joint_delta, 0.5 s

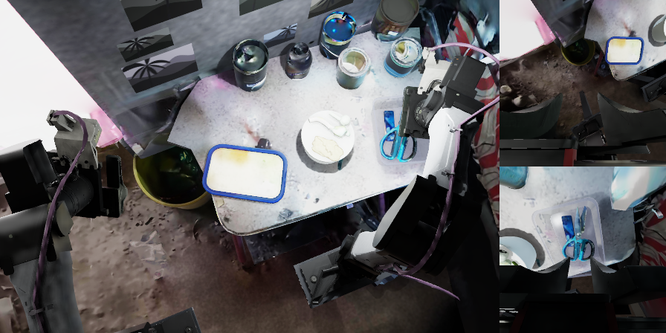R joints -48 90 62 -44 -7 -19, 214 -455 78, 30 -15 -94, -47 -88 -1, 40. L joints -4 78 85 -67 19 18, 288 165 239, 44 -36 -82, -49 -86 12, 68. Camera 48 -14 1051, 22 -9 -97, -37 -93 0

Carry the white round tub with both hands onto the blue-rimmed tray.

R461478529448392334499 L428507416601601567501
